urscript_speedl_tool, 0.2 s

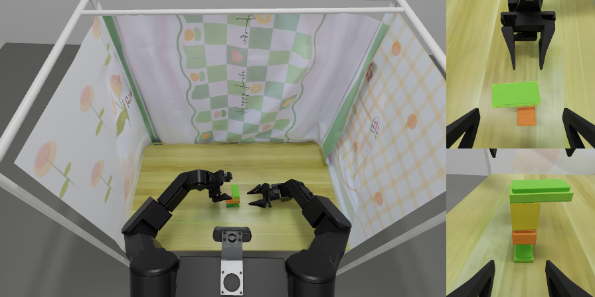R 105 1181 514, -97 25 -8, -8 1 100, 51. L 2 1091 519, 71 70 6, 8 0 -100, 83. Camera 1249, -2 83 56, 100 2 0

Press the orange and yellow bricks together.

speedl(in_tool([-0.005, -0.002, -0.008, -0.01, 0.00, -0.01]), a=5) # right
rq_move(121) # right
speedl(in_tool([0.003, -0.005, -0.012, 0.02, 0.01, 0.01]), a=5) # left
rq_move(39) # left
